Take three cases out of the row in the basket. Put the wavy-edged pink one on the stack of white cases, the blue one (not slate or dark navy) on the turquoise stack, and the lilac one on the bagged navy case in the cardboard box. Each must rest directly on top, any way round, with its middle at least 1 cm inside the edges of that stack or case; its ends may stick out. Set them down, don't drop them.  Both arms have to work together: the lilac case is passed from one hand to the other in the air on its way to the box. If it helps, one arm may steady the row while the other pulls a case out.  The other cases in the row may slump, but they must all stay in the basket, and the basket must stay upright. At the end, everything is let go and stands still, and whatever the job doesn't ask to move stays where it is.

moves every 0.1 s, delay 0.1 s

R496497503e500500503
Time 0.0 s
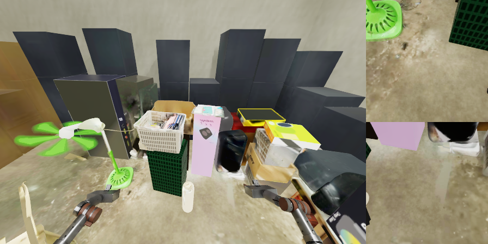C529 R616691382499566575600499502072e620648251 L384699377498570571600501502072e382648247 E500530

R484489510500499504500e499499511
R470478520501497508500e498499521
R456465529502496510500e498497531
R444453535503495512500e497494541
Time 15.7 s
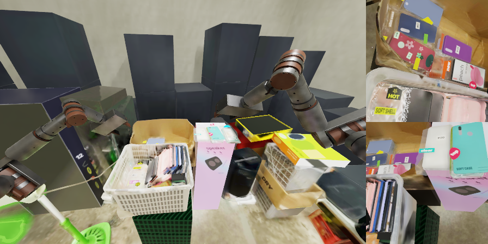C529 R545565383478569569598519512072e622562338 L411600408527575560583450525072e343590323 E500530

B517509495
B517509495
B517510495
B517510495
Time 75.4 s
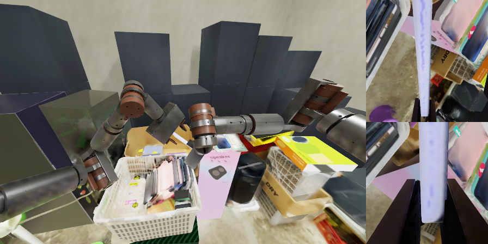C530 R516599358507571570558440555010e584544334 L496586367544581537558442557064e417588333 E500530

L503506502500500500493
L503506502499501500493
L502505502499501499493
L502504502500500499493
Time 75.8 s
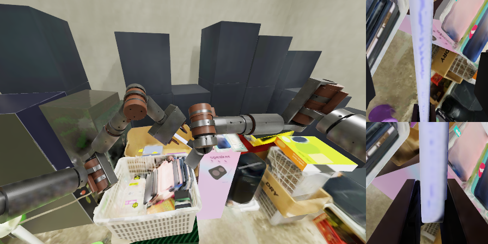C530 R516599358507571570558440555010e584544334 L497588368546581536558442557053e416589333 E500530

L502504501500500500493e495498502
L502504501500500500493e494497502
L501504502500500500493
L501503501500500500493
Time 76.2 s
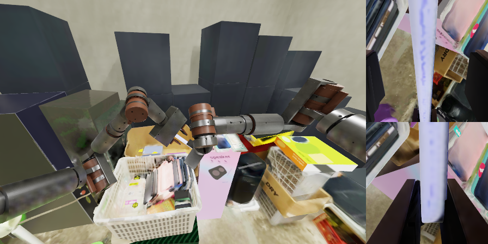C530 R516599358507571570558440555010e584544334 L498590369546581536558442557043e415590333 E500530

L501502501500500500493
L501502501499500500493
L501503501499500500495
hold
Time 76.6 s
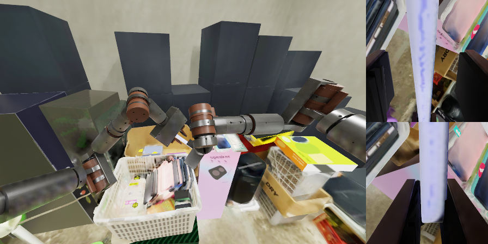C530 R516599358507571570558440555010e584544334 L498591369546581536558442558033e415590333 E500530

L501501501
L501502501
L501502501
L501502501
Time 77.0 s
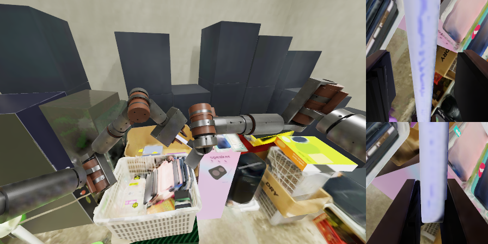C530 R516599358507571570558440555010e584544334 L498592370546581536558442558033e415590333 E500530

L501502500
L501502500
L501502501
L501503501
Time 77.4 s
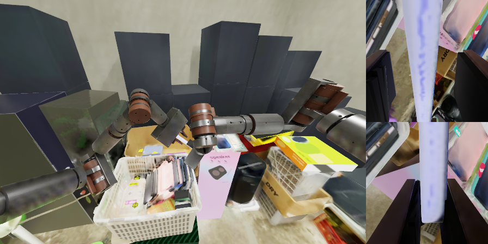C530 R516599358507571570558440555010e584544334 L499592370546581536558442558033e415590333 E500530

L501502501
L500500500500500500495e495498502
L500500500501500500495e495498502
L499501501501500500493
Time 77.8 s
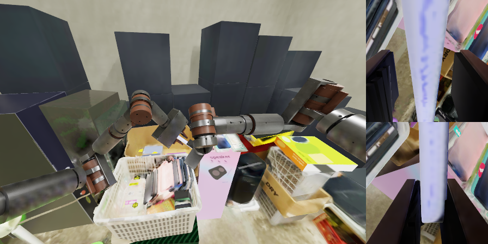C530 R516599358507571570558440555010e584544334 L499593370546581536558442557029e414590333 E500530

L500501500500500500493
L500500500500500500493
L500500500500500500493
L500500500500500500493
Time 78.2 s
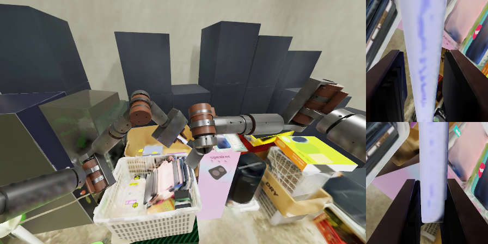C530 R516599358507571570558440555010e584544334 L499593370546581536558442557017e414590333 E500530

L500500500500500500493
L500500500500500500494
L500500500500500500495
L500500500500500500495
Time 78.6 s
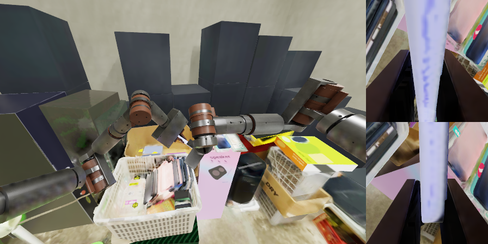C530 R516599359507571570558440555010e584544334 L499593370546581536558442557010e414590333 E500530

L500500500500500500495
L500500500500500500495
L500500500500500500507
hold
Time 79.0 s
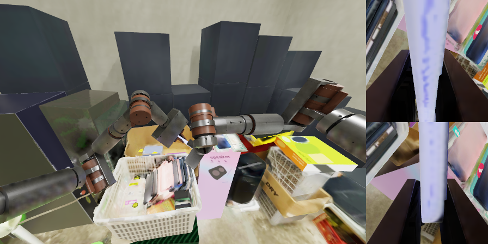C530 R516599359507571570557440555009e584544334 L499593370546581536558442557010e414590333 E500530

hold
hold
R499500500500500500526
R500500500500500500526
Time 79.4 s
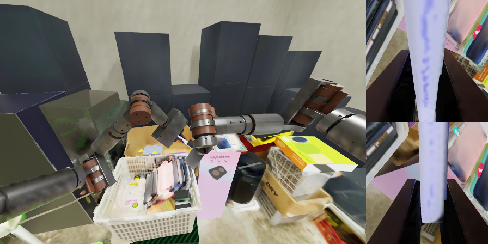C530 R516599359507571570559440555026e584544334 L499593370546581536558442557010e414590333 E500530

R500500499500499499508
hold
hold
hold
R501497495
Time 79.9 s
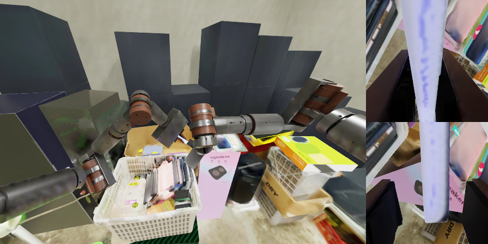C530 R516599359507571570558440555035e584544334 L499593370546581536558442557010e414590333 E500530

R502493491
R501492490
R501492490
R502492490
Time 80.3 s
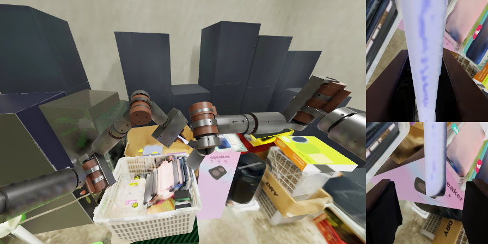C530 R517596354507571570558440555035e583542333 L499593370546581536558442557010e414590333 E500530

R502492489
R501492489
R501492490
R501495495
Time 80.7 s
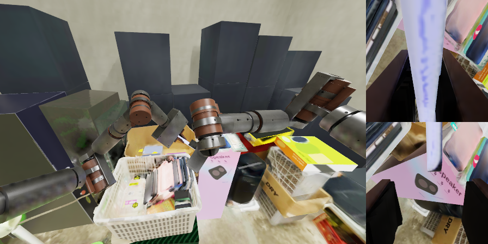C530 R518593350507571570558440555035e582540332 L499593370546581536558442557010e414590333 E500530

hold
hold
hold
L495504507499498499500e493500502
L482514528496492499500e477498506
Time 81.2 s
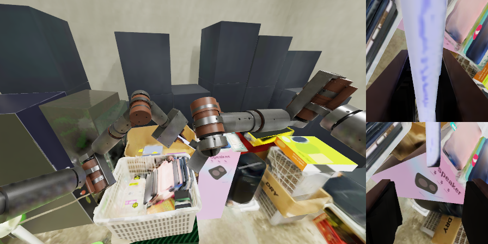C530 R518592349507571570558440555035e582540332 L499594371546581536557442558010e410590334 E500530

L462525553493484498500e458494509
L440531572492477496500e441491510
L420532581492473495500e432488506
L407528581493471494500e432485502
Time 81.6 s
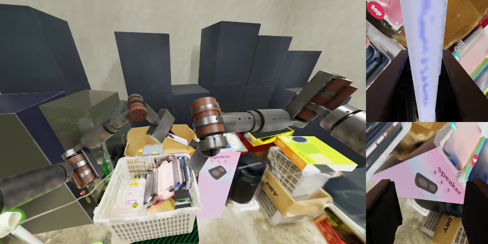C530 R518592349507571570558440555035e582540332 L475606400540583540531447579010e391586336 E500530

L405520572495472493500e438484497
L416512555498477494500e450486494
L445506532499485496500e469492495
L478502512500495499500e488497498
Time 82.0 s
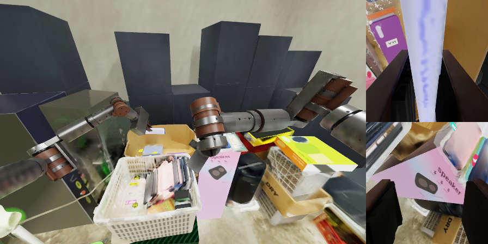C530 R518592349507571570557440555035e582540332 L441612424532581548497450586010e370581336 E500530

L496500502
hold
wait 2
L500514503500499499500e501507499
L502547510e503523496
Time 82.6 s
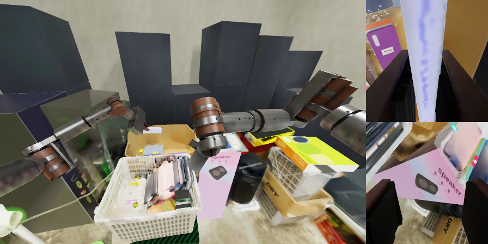C530 R518592349507571570558440555035e582540332 L441613425533580550497448586010e369584335 E500530

L501584512e507538492
L499603506e507546488
L496597499e506542486
L496566496e505528490
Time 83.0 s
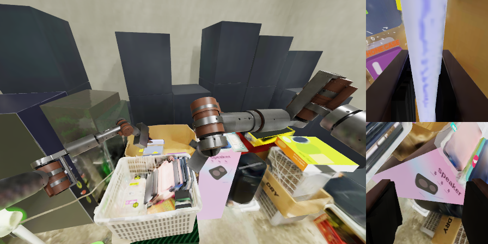C530 R518592349507571570558440555035e582540332 L441652429533581549496449586010e370597331 E500530

L498527496e503511496
L500505499
hold
hold
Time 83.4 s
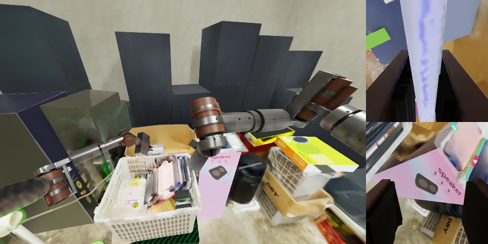C530 R518592349507571570558440555035e582540332 L440659428533581549496450586010e371602329 E500530

hold
L499505501
L499510502
L500511502
L500511502
L500509501
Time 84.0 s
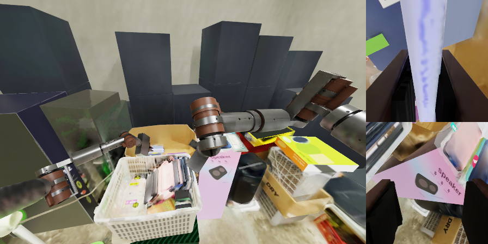C530 R518592349507571570558440555035e582540332 L440663429533581549496449586010e372603329 E500530

L500506500
L500505500
L500505500
L500503500500501501540
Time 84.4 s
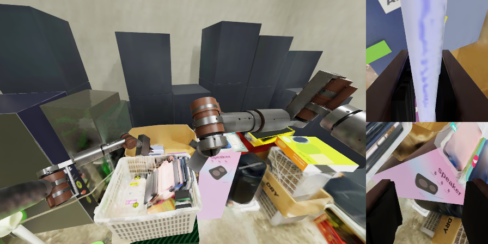C530 R518592349507571570558440555035e582540332 L440665429533581549496449586010e373604329 E500530

L500501500500501501540
L500500500500500500536
L500500500500500500516
hold
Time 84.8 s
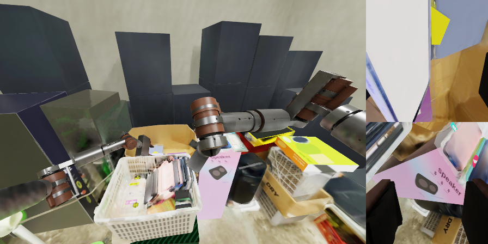C530 R518592349507571570558440555035e582540332 L440666429532581549497449586066e373604329 E500530

hold
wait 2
L500498497
L500495494
L500495493
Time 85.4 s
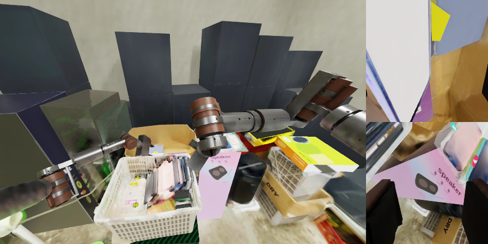C530 R518592349507571570558440555035e582540332 L441664428533581549498449586066e372604329 E500530

L500496493
L500496493
L500495493
L500491496
